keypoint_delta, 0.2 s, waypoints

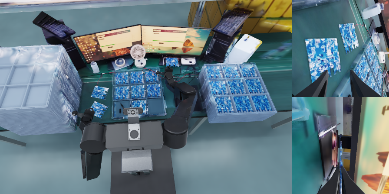R 190 1176 904, 6 22 97, 2 -98 22, 3. L -423 1128 462, -7 61 79, 40 -71 58, 35. Camera 1250, -1 89 46, 100 1 0

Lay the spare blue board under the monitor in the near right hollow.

R500497498497496502497504500 L500500500498504497502497502
